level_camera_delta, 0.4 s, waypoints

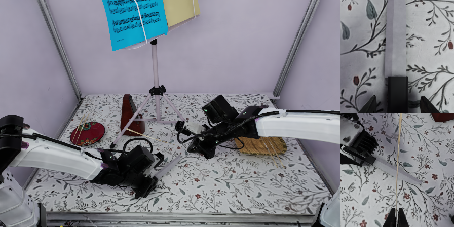R 64 528 426, -60 78 19, 30 0 96, 1. L -86 643 369, 35 87 35, 72 -1 -70, 51. Camera 663, -1 65 76, 100 2 0

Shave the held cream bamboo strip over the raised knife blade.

R500500500500500500499 L498502502500499501501
